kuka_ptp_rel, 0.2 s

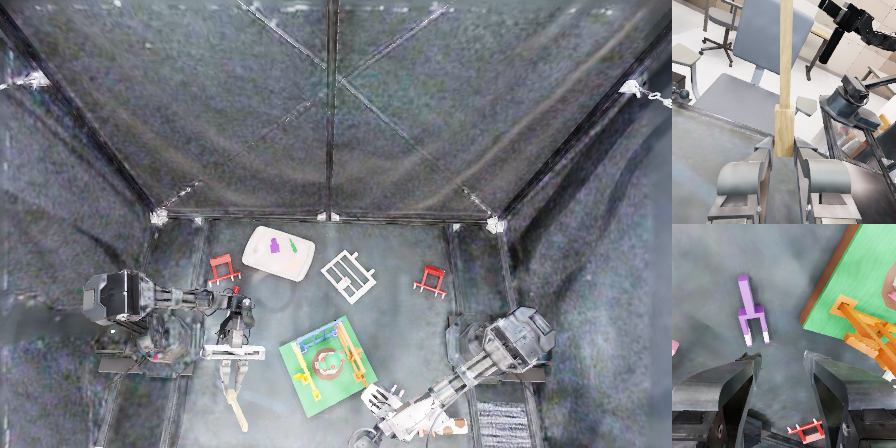R joints 35 7 15 -13 77 -12, -150 -166 117, 26 -2 -96, 63 77 15, 32. L joints 16 -1 49 -63 86 -65, -143 237 162, -94 7 -33, -7 92 40, 16. Camera -197 -1 1249, 44 -2 -90, 2 -100 3

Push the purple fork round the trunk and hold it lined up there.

R: PTP_REL {A1 0.66, A2 3.27, A3 -2.48, A4 1.00, A5 1.51, A6 -0.78}
R: GRIP(32.8)
L: PTP_REL {A1 -0.61, A2 0.31, A3 1.42, A4 -2.39, A5 -0.02, A6 -0.80}
L: GRIP(0.0)
